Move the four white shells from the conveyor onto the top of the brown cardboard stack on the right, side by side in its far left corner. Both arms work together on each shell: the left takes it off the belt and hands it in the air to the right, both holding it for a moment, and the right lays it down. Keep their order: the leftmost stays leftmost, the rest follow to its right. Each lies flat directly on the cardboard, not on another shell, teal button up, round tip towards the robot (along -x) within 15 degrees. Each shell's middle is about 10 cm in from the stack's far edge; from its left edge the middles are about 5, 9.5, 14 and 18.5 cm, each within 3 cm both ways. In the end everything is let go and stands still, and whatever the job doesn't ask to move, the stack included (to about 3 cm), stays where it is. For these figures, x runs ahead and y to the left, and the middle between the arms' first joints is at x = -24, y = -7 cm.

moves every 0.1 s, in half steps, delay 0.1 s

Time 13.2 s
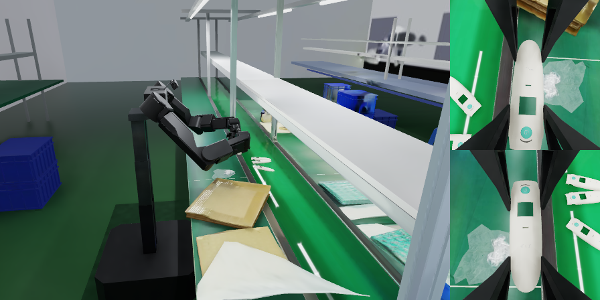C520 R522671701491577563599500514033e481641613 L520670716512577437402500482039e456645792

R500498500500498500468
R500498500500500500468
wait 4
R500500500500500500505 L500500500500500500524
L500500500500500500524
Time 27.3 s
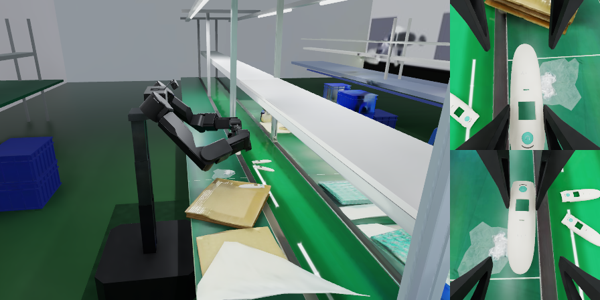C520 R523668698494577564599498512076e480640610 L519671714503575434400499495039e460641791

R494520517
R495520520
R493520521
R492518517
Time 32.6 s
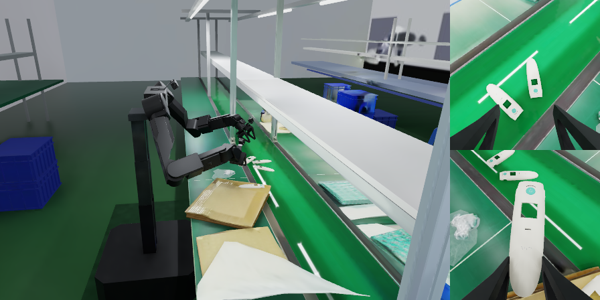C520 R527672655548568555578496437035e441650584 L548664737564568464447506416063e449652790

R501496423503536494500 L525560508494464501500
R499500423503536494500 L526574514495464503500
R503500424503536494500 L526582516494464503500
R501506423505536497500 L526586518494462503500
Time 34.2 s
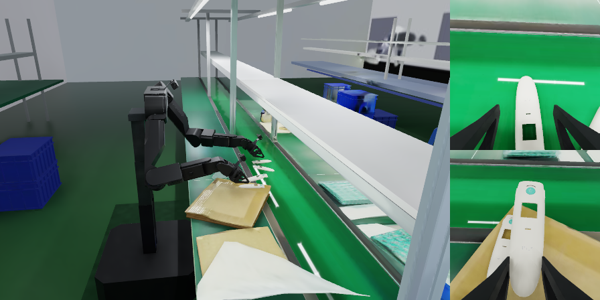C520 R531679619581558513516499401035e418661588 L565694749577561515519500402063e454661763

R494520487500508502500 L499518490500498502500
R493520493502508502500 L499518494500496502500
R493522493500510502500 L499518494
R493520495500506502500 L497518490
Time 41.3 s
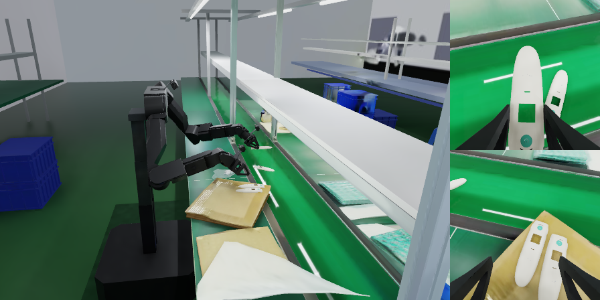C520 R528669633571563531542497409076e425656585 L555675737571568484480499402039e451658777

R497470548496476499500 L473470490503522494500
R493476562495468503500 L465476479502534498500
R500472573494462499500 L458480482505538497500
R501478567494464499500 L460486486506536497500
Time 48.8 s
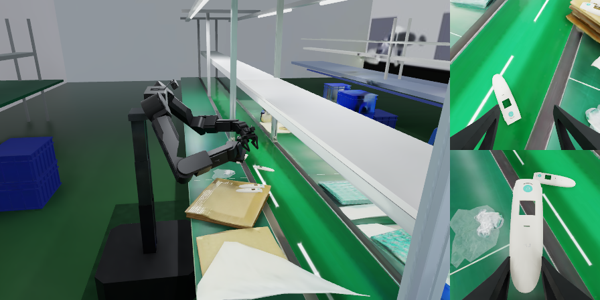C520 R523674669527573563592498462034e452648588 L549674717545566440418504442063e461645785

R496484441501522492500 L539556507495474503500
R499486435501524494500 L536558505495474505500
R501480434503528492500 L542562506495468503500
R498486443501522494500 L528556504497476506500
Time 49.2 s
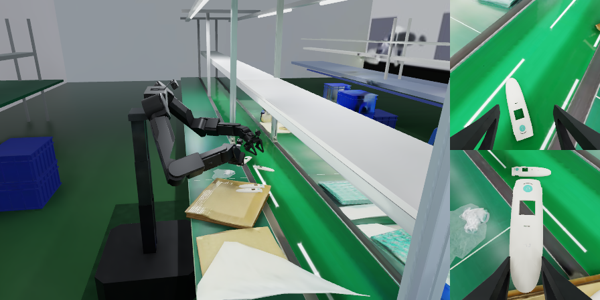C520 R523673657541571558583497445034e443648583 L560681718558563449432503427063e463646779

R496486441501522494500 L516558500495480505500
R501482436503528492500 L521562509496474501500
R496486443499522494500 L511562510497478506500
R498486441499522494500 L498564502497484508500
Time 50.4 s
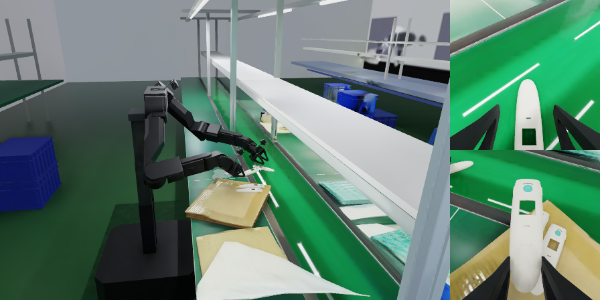C520 R524674624568566531545496411034e420649577 L567694718569560460449501414063e464650769

R498504453503522494500 L490524503
R503506448503526494500 L489524505
R501508452503524496500 L489520505
R500514460503522496500 L495512503
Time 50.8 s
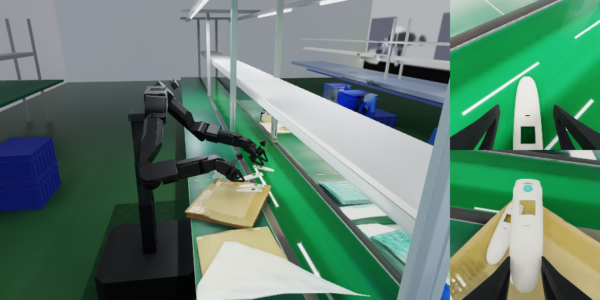C520 R524676613575563519527497404034e414652579 L565696718568561460449500414063e464650768

R499516464505524497500 L499504504
R498518467504522499500
R499512476502516498500
R503508480500514498500
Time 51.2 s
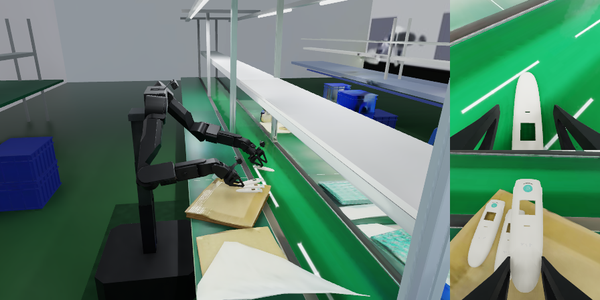C520 R524680608578562510514499401034e411655582 L565697718568562460450500414063e463651768

R502510482500512498500
R502512488502510498500
R500512486502512498500
R499506490502510498500
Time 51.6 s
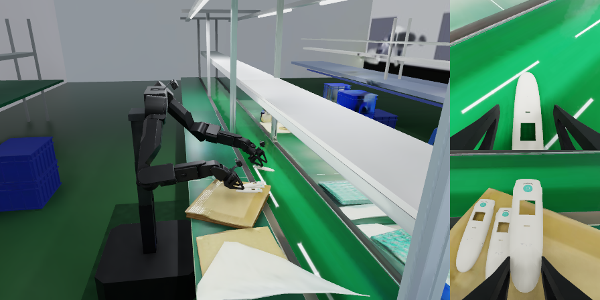C520 R524682606579561505507499400034e411657584 L565697718568562460450500414063e463651768

R499506494502508500500
R501506492500508498500
R503502494
hold
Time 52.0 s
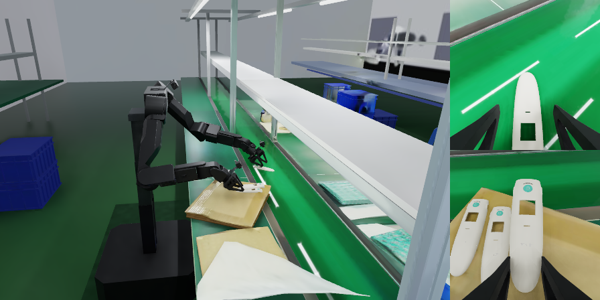C520 R524684605579561502502500400034e410659586 L565697718568562460450500414063e463651768

R501498496
R503496496
R501496496
R501496496
R501496496
R500498498
R500498498
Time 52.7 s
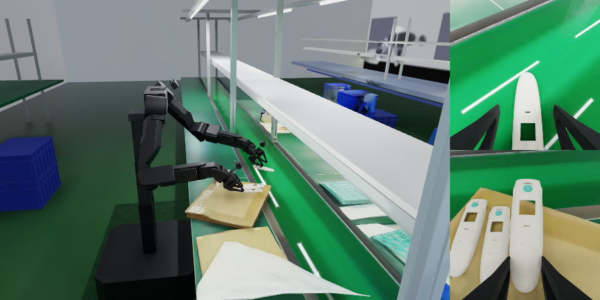C520 R524684605579561501502500400034e410659586 L565697718568562460450500414063e463651768

hold
R492508499499500508500 L500500498
R486518498500500516500 L501502496500500502500
R478526501501500522500 L496508497503502506500
R472528500498500526500 L494514497505502511500
R481518503500498516500 L497510495503502506500
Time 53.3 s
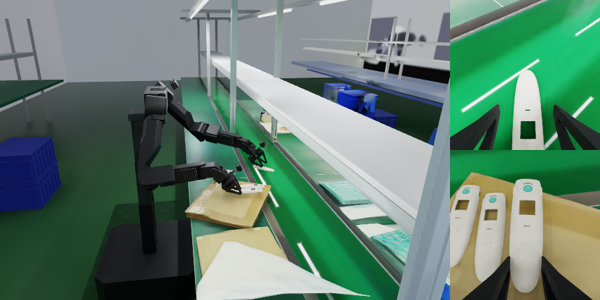C520 R520689603570572499499500400034e410659586 L564699719566565461449500414063e463651768

R489510507499496510500 L494508497505500509500
R487512506500496512500 L492510499506500513500
R489508505499496508500 L497502495503502506500
R495502503 L497500495503502506500
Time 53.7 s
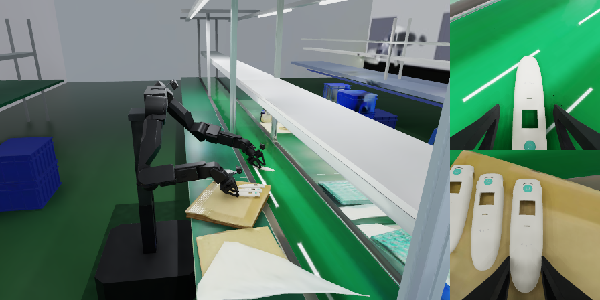C520 R518691604565576500500500400034e411658585 L562702720561570464450499414063e463651768

R497502504 L494502497505502509500
R497502504 L494502497505500509500
R497502504 L496502497505500507500
L497500495503502505500
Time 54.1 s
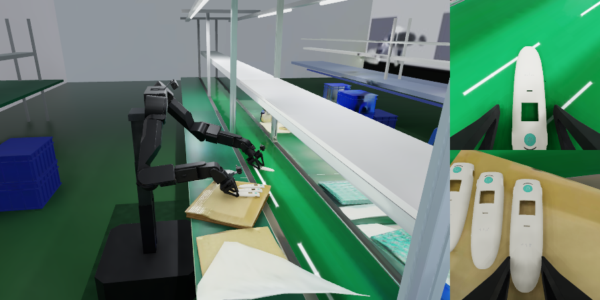C520 R518691604565576500500500400034e411658585 L561704721557575466450499413063e463651768

L492504497503502506500
L490508499505502509500
L490508499503502506500
L492508497
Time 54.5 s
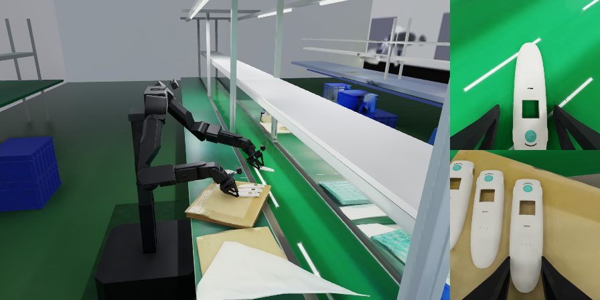C520 R517691604565576500501500400034e411657585 L560704722554578468450500414063e464650768

L494506497
L496504497
L496504497
L496506497
L496506497
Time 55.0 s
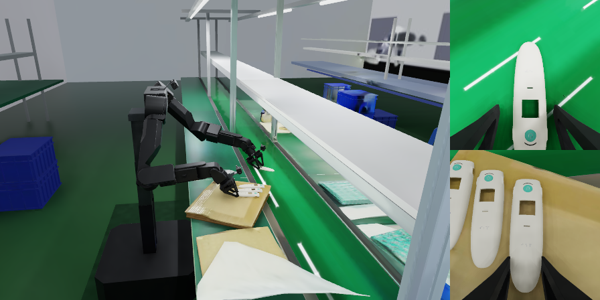C520 R517691604565576500501500400034e411657585 L560704722554578468450500414064e464650768

L496504497
L498504500
hold
R500500500500500500514 L498504500500500502495
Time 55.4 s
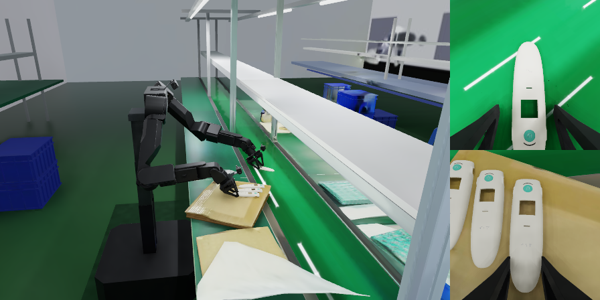C520 R517691604565576500501500400034e411657585 L560704721554578468449500414064e464650768

R500500500500500500513 L498504500500500502495
R500500500500500500509 L498504500500500500490
L498504500500500500490
L498504500500500500490
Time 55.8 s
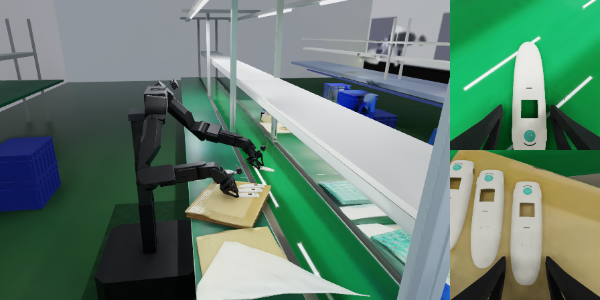C520 R517691604565576500501500400045e411657585 L560704721554578468449499414051e464650768

L498504500502500500490
L496504499502500502490
L496502497500500502490
L496504497500500500490
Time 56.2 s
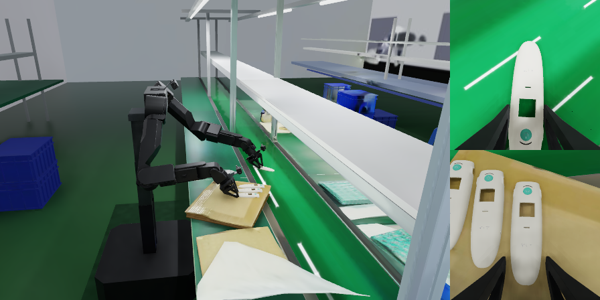C520 R517691604565576500501500400045e411657585 L560704722554578468450500414039e465649768

L496502497500500500495
L497504495500500500495
R512488502501500490500 L505488491497500494495
R524478501501500480500 L514474486491500489505
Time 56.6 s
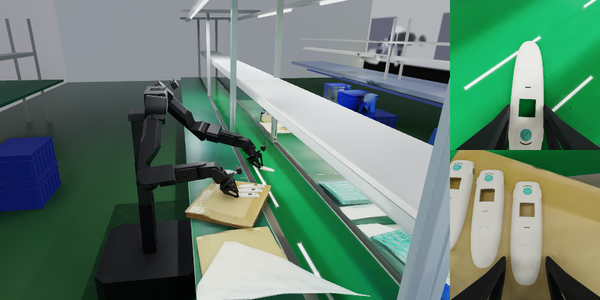C520 R518691604566576500501500400045e411657585 L560704722554578468450500414039e465649768

R532466500500502472500 L525450479489502480500
R536458499501502466500 L537428479485500474500
R524460503503500478500 L523412483489506480500
R507466507501498494500 L505406493495510489500
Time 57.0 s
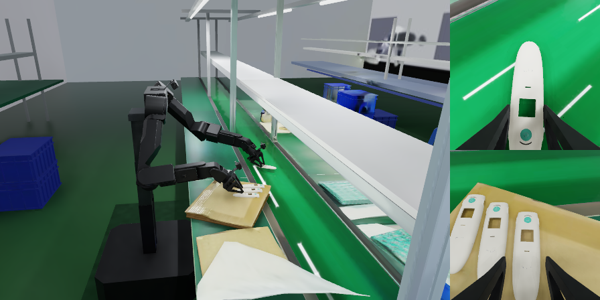C520 R523685604578563501502499400045e410658585 L562699718560571463448499414039e464650769

R504450527498486498532 L484396498499520492500
R506434547498474498532 L470396516501526492500
R510424562497466495520 L457404520503530492500
R512422574495462495500 L445412515503532494500
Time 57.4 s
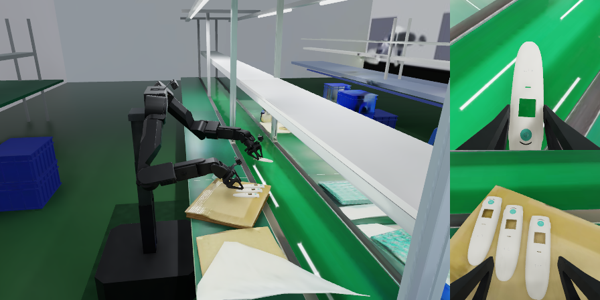C520 R523677611576564511516499401076e413655582 L554684716550572452432499427039e462649775

R509436584496462497500 L445426506501532494500
R507442578496466497500 L449438507501528494500
R506456555497476495500 L464458513503518494500
R506462559497474495500 L460464511503522494500
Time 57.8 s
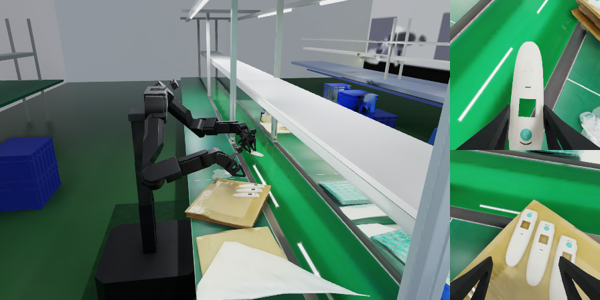C520 R523668625571565527538497407076e420651579 L544674715540573444419500442039e459647783

R505468569498468500500 L447468507502528498500
R506468555498476498500 L462474511505518497500
R507474551496476497500 L462480511505520497500
R503482567496468499500 L447482505504530499500
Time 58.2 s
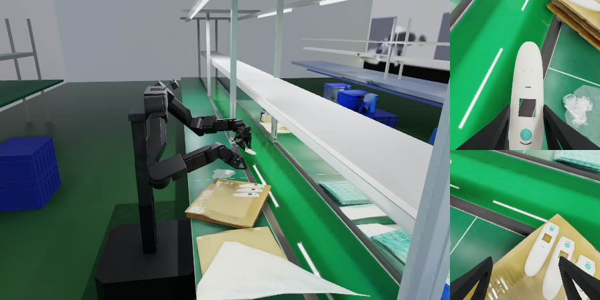C520 R523665636563567538554496416076e427650579 L534672714528574439410499457039e458646787

R507484553498478498500e539502511 L462484509505520497500e491496519
R510490546498480500500 L474482513503518494500e496492518
R506500561497472504500 L465482505501526496500
R511494550500480500500 L476486511502516498500
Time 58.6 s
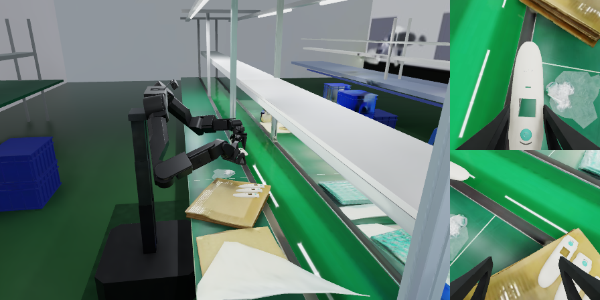C520 R522663648554569548571494429076e434649580 L524671713515574435403498476039e457645789

R513496552500480500500 L488488516506512497500
R505504567497470504500 L484480510503516496500
R510498558502478502500 L494478511503510494500
R512494556502480502500 L506476515503504494500
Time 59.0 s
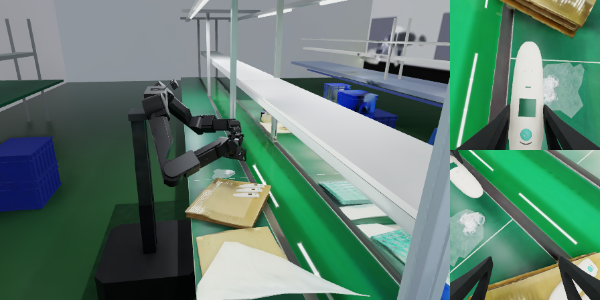C520 R522663657545570554580494441076e442648582 L519673713508576435401497485039e457645790

R505502563497472504500 L506478517503504494500
R510496558500478502500 L508476513501502494500
R510494558502478502500 L512478514
R507500564498472502500 L514478514
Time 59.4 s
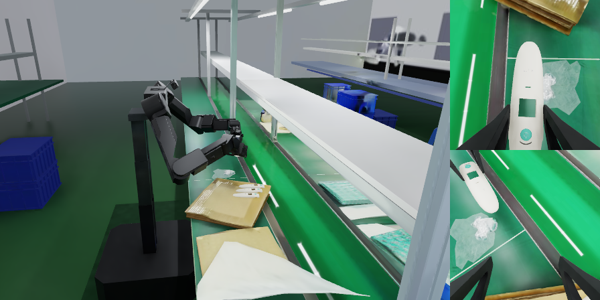C520 R522663667534572560589495455076e451648587 L518673713506576436401497488039e458644790

R512498558500480502500 L514478514
R509494564502478502500 L514478514
R505498565497470504500 L514476514
R512496556500480502500 L511482512
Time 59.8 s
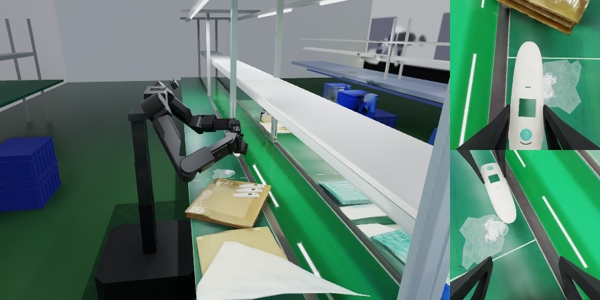C520 R521664677521574564596496473076e459647592 L519672714506577436401498487039e458643791

R512492558500478502500 L505488505
R504502559497468504500 L500492498
R511500564497466504500 L500494498
R512496562497468504500 L500496498
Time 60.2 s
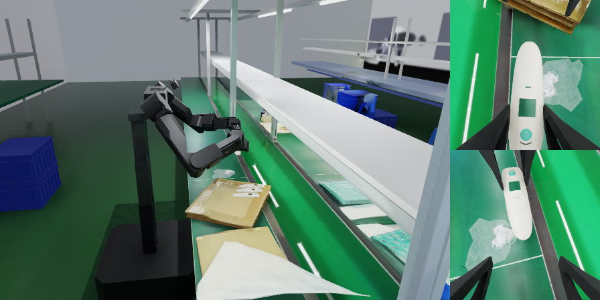C520 R521663690504575566600498497076e471643601 L520671715508577436401499487039e458642792

R510512546495476503500e553468540
R511520538497482504500e541476536
R507516523496490501500
R507516523
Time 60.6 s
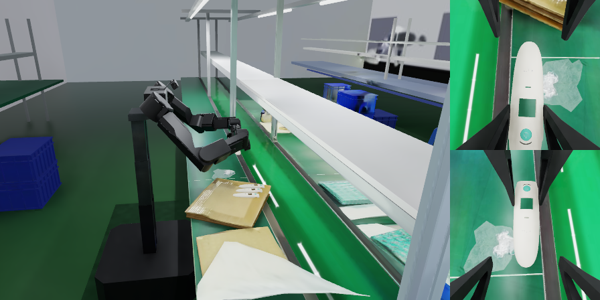C520 R521666696493577564599500511076e478640607 L520670715508577436401499487038e458642792

R503512525500498498500
R503514525
R501512524502496500500
R500512518
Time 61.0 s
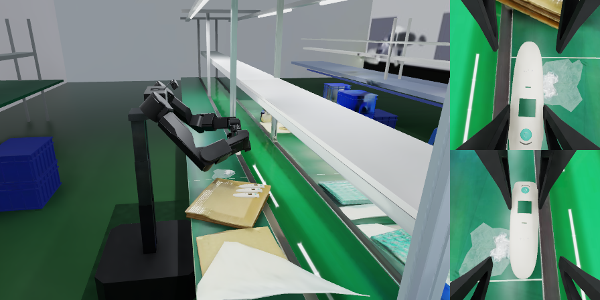C520 R521668699493577564599499512076e479641610 L520670715508577436401499487038e458642792

R502514516
R500516518
R497516522
R498510518
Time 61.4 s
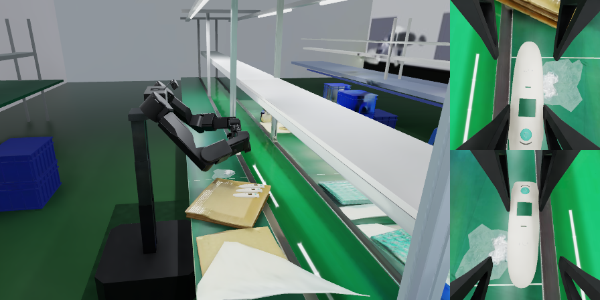C520 R521671701492577564599499513076e480642612 L520670715508577436401499487038e458642792

R500504512
R503502508
R503502508
R503502508
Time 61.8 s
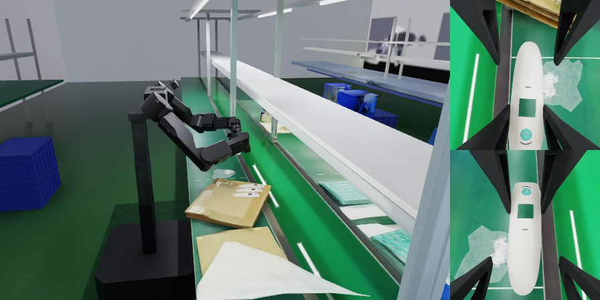C520 R521672701492577564599500513076e480642613 L520670715508577436401499487038e458642792

R501500508
R501500504
hold
hold
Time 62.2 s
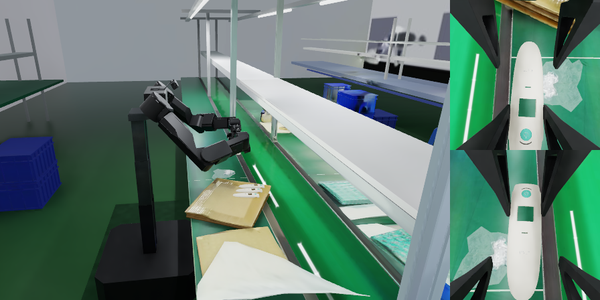C520 R521672702492577564599500513076e480643613 L520670715508577436401499487038e458642792

hold
R500498500500500500460
R500498500500500500460
R500498500500500500460
R500498500500500500460
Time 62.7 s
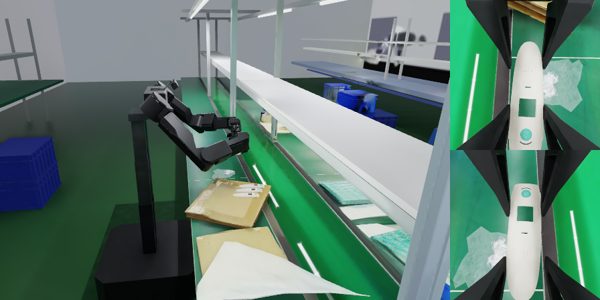C520 R521672702492577564599500513035e480643613 L520670715508577436401499487038e458642792

R500498500500500500466
R500498500500500500466
R500498500500500500466
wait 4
R500500500500500500505 L500500500500500500526
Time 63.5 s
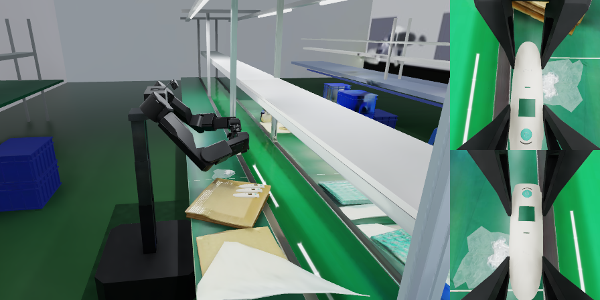C520 R521672702492577564599500513035e480643613 L520670715508577436401499487038e458642792

L500500500500500500526
L500500500500500500518
L500500500
hold
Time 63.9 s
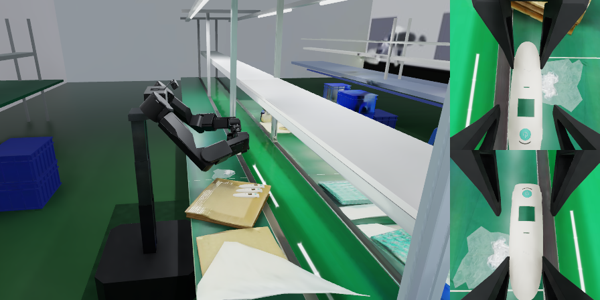C520 R521672702492577564599500513035e480643613 L520670715508577436401499487063e458642792

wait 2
L501494506
L500488512
R501500492 L499476524
R500500484 L499470534500496500500
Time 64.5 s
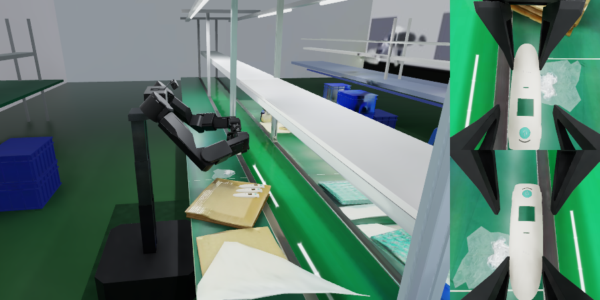C520 R521672702492577564599500513035e479643613 L519669715507576436401499488063e458642793

R501500464500508500500 L500478544500484498500
R500500443500516498500 L497486548499476496500
R499500421503526496500 L491500553497472495500
R495500417503530496500 L484522556494470499500
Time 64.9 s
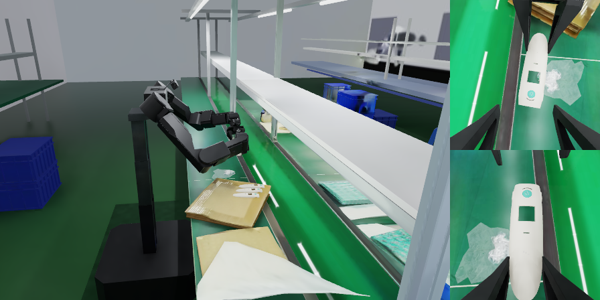C520 R522672696496576565600500506035e476643608 L521662724517575437403502476063e454640798

R493496436503522494500 L482524542496476501500
R492494438503522494500 L486518542496476501500
R497492433503526494500 L490514545494472499500
R495496431501522494500 L487520547496474499500
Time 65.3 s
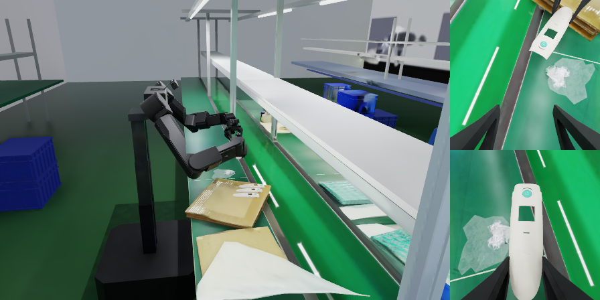C520 R521672684510574566599499487035e465646597 L521664732530573438410501457063e444645803

R496496427501524496500 L485524548498474500500
R496492429503528494500 L488516543496472499500
R493496432501524494500 L487514539496476499500
R494498430501524496500 L487518537496476499500
